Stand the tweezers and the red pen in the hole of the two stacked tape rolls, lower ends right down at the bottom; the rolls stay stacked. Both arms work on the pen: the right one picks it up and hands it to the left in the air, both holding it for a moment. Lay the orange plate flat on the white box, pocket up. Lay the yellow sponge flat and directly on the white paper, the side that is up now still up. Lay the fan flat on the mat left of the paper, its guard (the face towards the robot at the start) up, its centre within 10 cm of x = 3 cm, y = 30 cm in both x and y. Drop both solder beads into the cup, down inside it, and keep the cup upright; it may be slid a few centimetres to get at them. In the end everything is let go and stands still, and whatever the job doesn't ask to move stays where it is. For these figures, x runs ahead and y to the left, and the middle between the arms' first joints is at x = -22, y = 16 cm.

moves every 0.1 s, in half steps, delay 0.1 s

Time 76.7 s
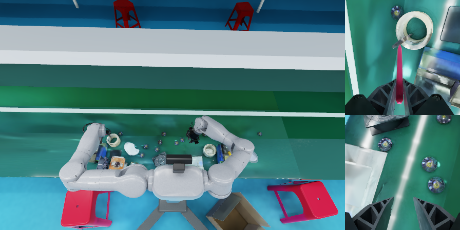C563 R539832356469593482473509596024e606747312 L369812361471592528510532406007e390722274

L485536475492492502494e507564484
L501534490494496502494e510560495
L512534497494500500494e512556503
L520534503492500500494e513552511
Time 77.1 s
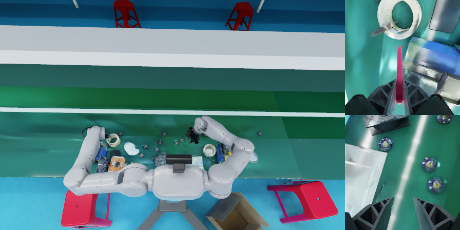C563 R539832356469593482473509596024e606747312 L368819357468592521513526404007e392733272

L525528511492502502494e513546517
L529522521496504502494e513540521
L529518523496504500494e513534521
L527514521496504500494e511528521
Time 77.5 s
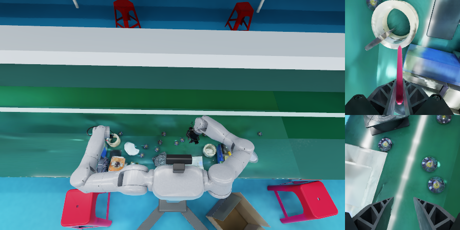C563 R539832356469593482473509596024e606747312 L373824360467593517511521403007e394741275

L523508519498506502494e509520518
L517506513e507514512
L510504507e505508510
L504502504e502504506
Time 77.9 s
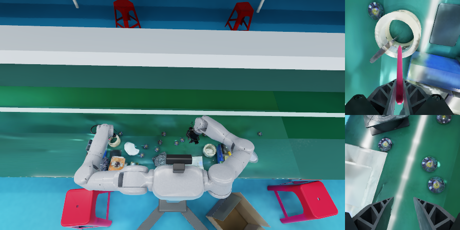C563 R539832356469593482473509596024e606747312 L376825363467593517508521403007e396744277

hold
hold
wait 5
L500530498
L500552498
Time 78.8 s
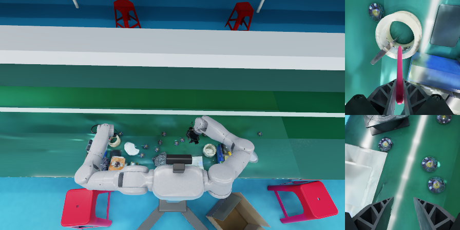C563 R539832356469593482473509596024e606747312 L376827363466593518508521403007e396746278

L504558496
L502530500
L502524500
L500526500
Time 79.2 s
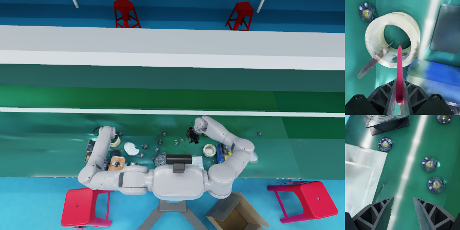C563 R539832356469593482473509596024e606747312 L376835363467593517508521403007e398750279

L502528498
L502522500
L500518500
L500514500
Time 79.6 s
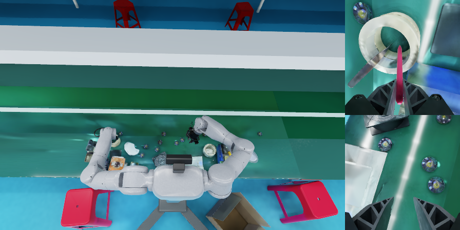C563 R539832356469593482473509596024e606747312 L376840362467593517508521402007e400752279

L500512500
L502510502
L502510500
L500510502
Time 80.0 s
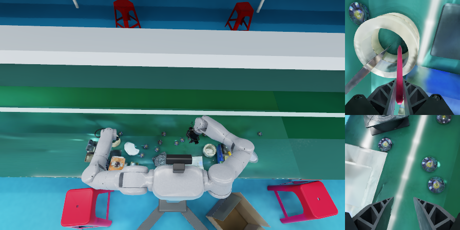C563 R539832356469593482473509596024e606747312 L376842362467593517508521402007e401754280

L500508500
hold
hold
hold
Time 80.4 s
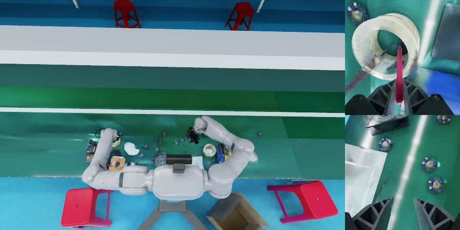C563 R539832356469593482473509596024e606747312 L376843362467593517508521402007e401754280

hold
L500500500500500500524
L500500500500500500524
L500500500500500500517
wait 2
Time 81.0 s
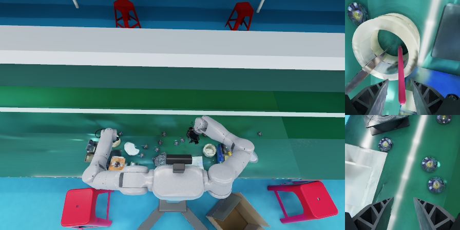C563 R539832356469593482473509596024e606747312 L376843362467593517508521402029e400753279

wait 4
L510462495
L518424491
L516402493
L516404491
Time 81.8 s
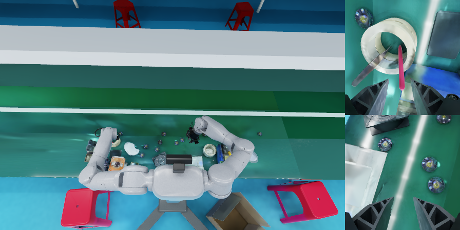C563 R539832356469593482473509596024e606747312 L380831361467593517508520402029e397748277

L510442495
L500478500
hold
hold
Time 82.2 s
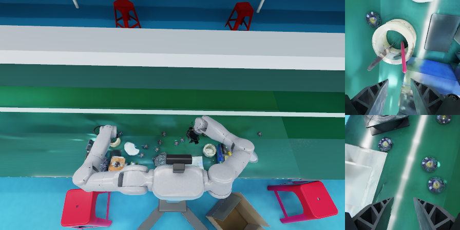C563 R539832356469593482473509596024e607746311 L381824360467593517507521402029e395743276

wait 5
R554522507505508488500e515492489
R679558515516524461500e552472457
R783572506525536441500e576454428
R752548489520530451500e565456433
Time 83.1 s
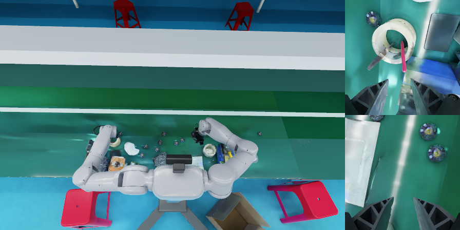C563 R569842359490599497488502599024e612743307 L381824360467593517508521402029e395743276

R623516484507514478500e530476464
R530502494
hold
hold
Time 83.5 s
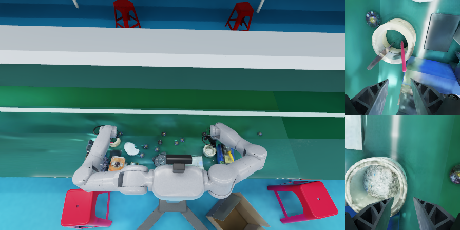C563 R585844357500600500495500600024e618739300 L381824360467593517508521402029e395743276

hold
R500508502
R500514502
R500518498
R500520496
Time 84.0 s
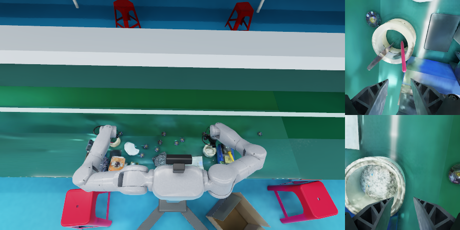C563 R585846358500600501495499600024e618740301 L381824360467593517508521402029e395743276

R500518496
R500516498
R500514498
R498514498
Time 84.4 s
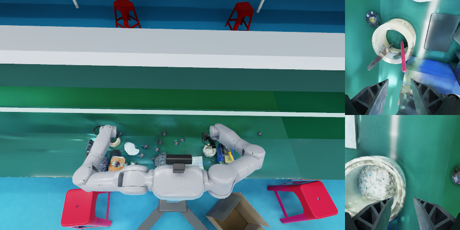C563 R585848358500600501495499600024e617741301 L381824360467593517508521402029e395743276

R498514496
R498512496
R500512496
R500512498
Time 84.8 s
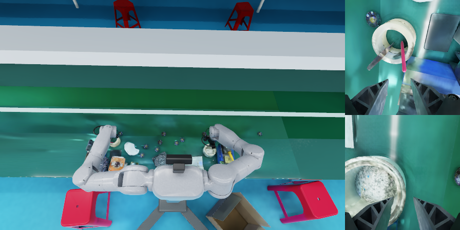C563 R585850358500600501495499600024e616742302 L381824360467593517508521402029e395743276

R500512498
R498512498
R498512496
R498512496
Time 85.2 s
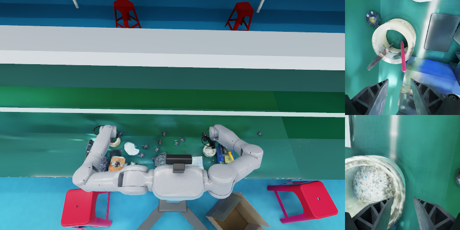C563 R585852358500600501495499600024e616743302 L381824360467593517508521402029e395743276

R500512496
R498510498
R498506498
R498504498
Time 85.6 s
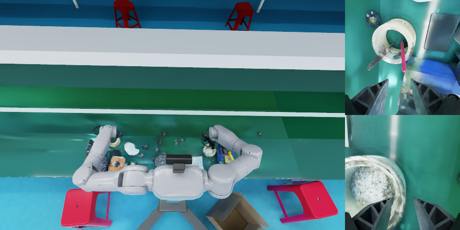C563 R585853358500600500495500600024e615744303 L381824360467593517508521402029e395743276

R500504496
R500502496
hold
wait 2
R500500500500500500484
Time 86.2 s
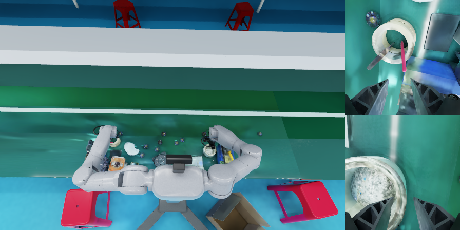C563 R585854358500600500494500600024e615744303 L381824360467593517508521402029e395743276

R500500500500500500484
R500500500500500500491
hold
hold
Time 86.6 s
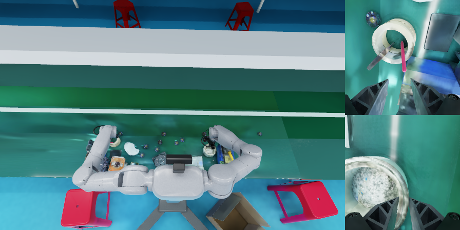C563 R585854358500600500495500600011e615744303 L381824360467593517508521402029e395743276

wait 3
R498500504
R496500508
R495498510
R493498510
R493498510
R495496510
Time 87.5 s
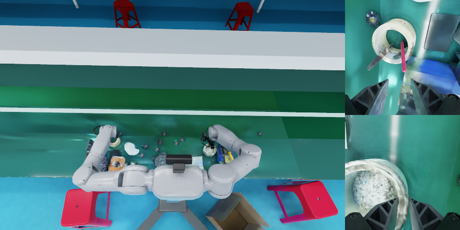C563 R584854359500600500495500600010e614744304 L381824360467593517508521402029e395743276

R495496512
R495496512
R493498512
R493498514
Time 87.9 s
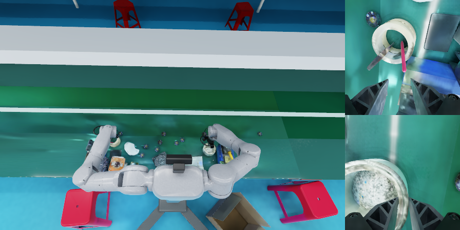C563 R583854360500600500494500600010e613745305 L381824360467593517508521402029e395743276

R493496514
R493496514
R495496510
R496498506
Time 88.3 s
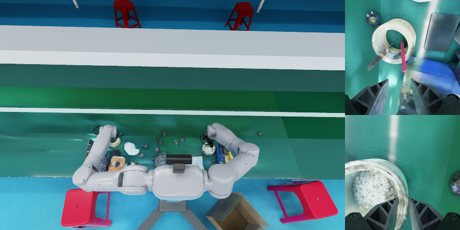C563 R583854362500600500494500600010e612745306 L381824360467593517508521402029e395743276

R498498504
R498498504
R500498504
R500496504
R500498504
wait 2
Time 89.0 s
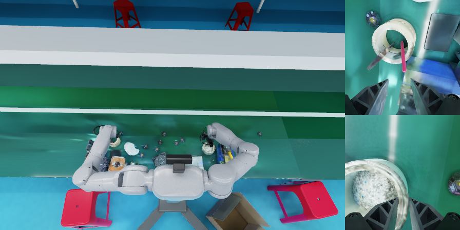C563 R583854362500600500494500600010e612745306 L381824360467593517508521402029e395743276

hold
R498498500500498500511
R498500500500498500511
R500500500500500500507
hold
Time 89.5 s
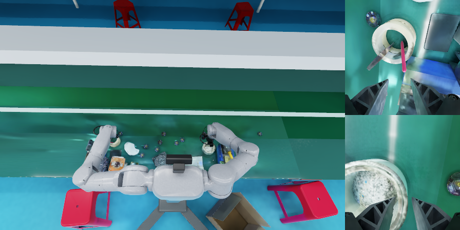C563 R582853363500600500494500600020e612745306 L381824360467593517508521402029e395743276

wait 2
R500488498
R500476498
R502470502
R504468504
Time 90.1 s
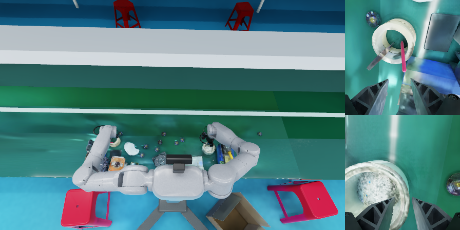C563 R582850362500600500494500600020e613743305 L381824360467593517508521402029e395743276

R504468504
R502468504
R502480502
R502492502
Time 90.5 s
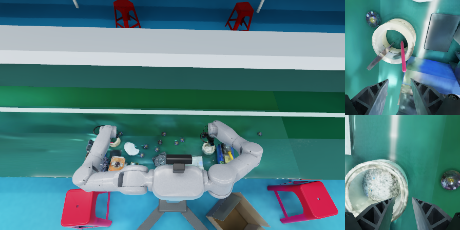C563 R582845362500600500494500600020e615741304 L381824360467593517508521402029e395743276

R504498502
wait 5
R507504488e507496490
R526512453500502504500e526486465
R543520404499504510500e547472434
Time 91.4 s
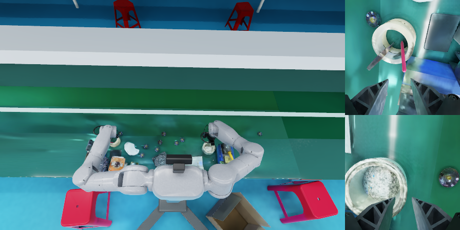C563 R583845360498600502494498600020e618739300 L381824360467593517508521402029e395743276

R555522365497508512500e555460409
R551514355497510512500e551452403
R537504370495512510500e538454414
R521500411496510508500e521468443
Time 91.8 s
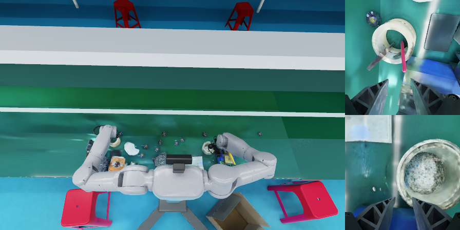C563 R592847335489599501501499600020e626732287 L381824360467593517508521402029e395743276

R508500458498504504500e509484474
R501500484
R498500494
R498502496
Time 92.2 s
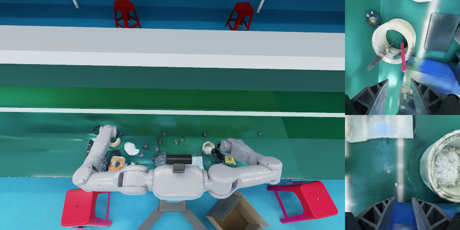C563 R593847330488599501503500600020e628729281 L381824360467593517508521402029e395743276

R498502496
R496502496
R498502496
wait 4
R498512500500500500493
R496524502500500500493
R496528500500500500495
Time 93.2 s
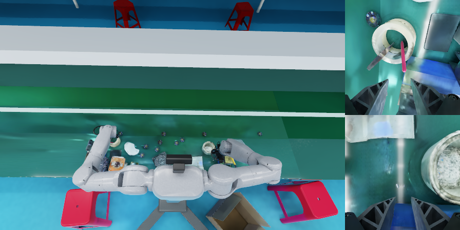C563 R593849330488599501503500600015e628730282 L381824360467593517508521402029e395743276

R498526500
R498526498
R498524500
R498520500
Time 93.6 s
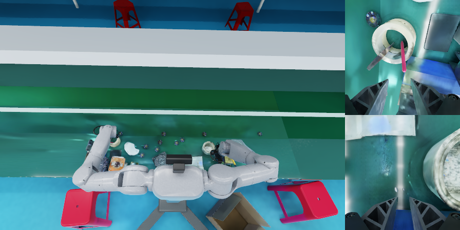C563 R592854330488599501503499600014e626733284 L381824360467593517508521402029e395743276

R500518500
R500516500
R500516500
R500512502
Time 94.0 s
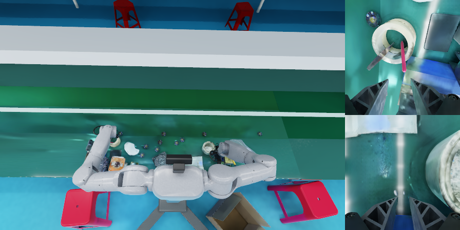C563 R592858330488599501502499600014e626735286 L381824360467593517508521402029e395743276

R500510500
R498510500
R500510500
R500510500
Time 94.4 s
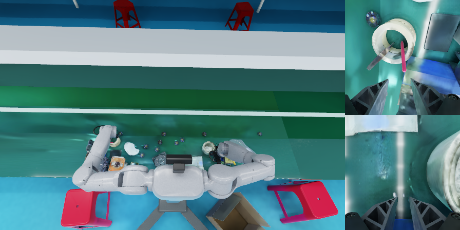C563 R592859330488599501502500600014e625736287 L381824360467593517508521402029e395743276

R500510500
R500510500
R500510502
R500510502
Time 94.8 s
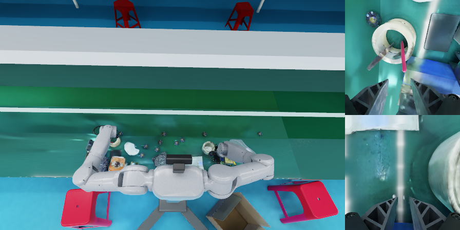C563 R592861330488599501502500600014e624737288 L381824360467593517508521402029e395743276

R500508500
R500506500
R500506500
R502506500
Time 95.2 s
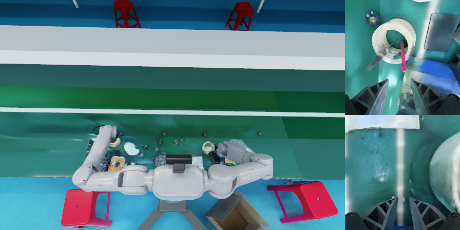C563 R591863330488599501502500600014e624738288 L381824360467593517508521402029e395743276

R502506500
R502504502
R500504502
R500504500
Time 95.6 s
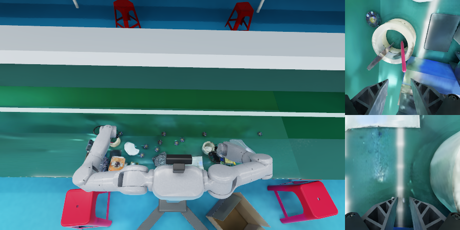C563 R591863330487599501503500600012e624738288 L381824360467593517508521402029e395743276

R500506500
R500506500
R500506500
R502502498
hold
R502498498
R504496498
R506496500
R508498502
R504500502
R504502502
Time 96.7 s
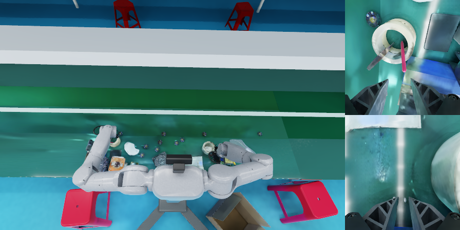C563 R592863330487599501503500600012e624738288 L381824360467593517508521402029e395743276

R504504502
R504504502
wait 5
R502504502
R502504502
R502504502
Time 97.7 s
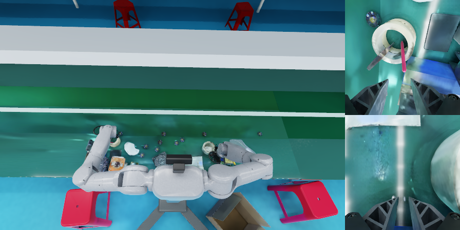C563 R592863330487599501503500600012e624738288 L381824360467593517508521402029e395743276

R502504502
R502504502
R502504502
R502504502
R502504502
R502504502
R502504502
R502504502
R502504502
R502504502
R502504502
R502504502
R502504502
R502504500500500498495
R502504502500500498495
R502504500500500498494
R502504496498500500495
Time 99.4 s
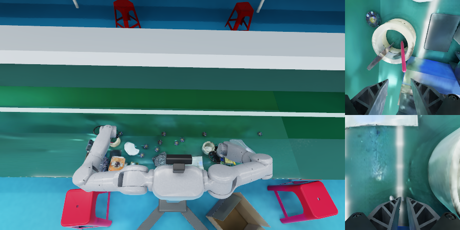C563 R592863331488599502503499600003e624738288 L381824360467593517508521402029e395743276

R502504494
R502504492
R502504492
R502504492
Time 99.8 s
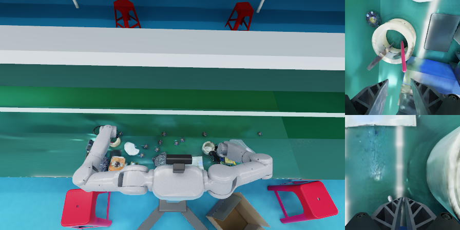C563 R592863331487599501503499600002e624738288 L381824360467593517508521402029e395743276

R502504492498500498504
R502504492
R502492492
R504480492
R506472500
R506468508
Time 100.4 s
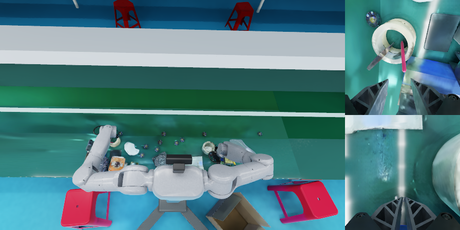C563 R592861329488599499502501600002e625737287 L381824360467593517508521402029e395743276

R506466508
R506478508
R506478506
R502472506
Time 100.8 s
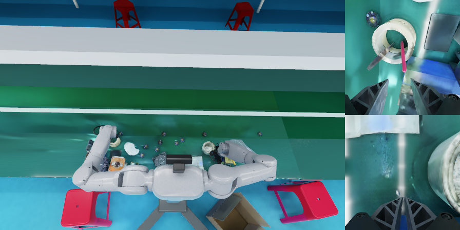C563 R592856329488599499502501600002e626734285 L381824360467593517508521402029e395743276

R504468508
R504468508
R504466506
R504468508
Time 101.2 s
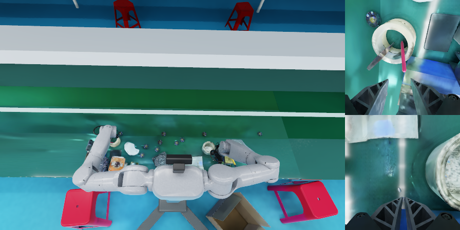C563 R592850329488599499502501600002e627731283 L381824360467593517508521402029e395743276

R504482508
R504492508
R504496504
R504496504
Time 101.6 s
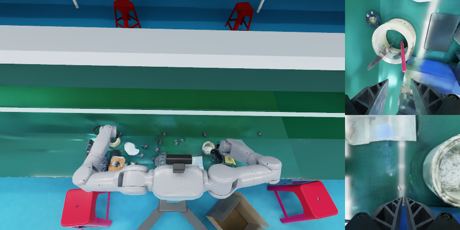C563 R592848329488599500502501600002e628730282 L381824360467593517508521402029e395743276

R504498506
R504498506
R502498504
hold
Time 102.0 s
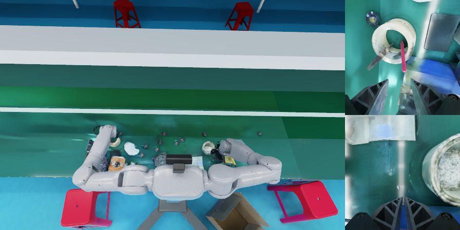C563 R592848330488599500503500600002e628730282 L381824360467593517508521402029e395743276

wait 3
R497500512
R493500522
R488500531
R483500529
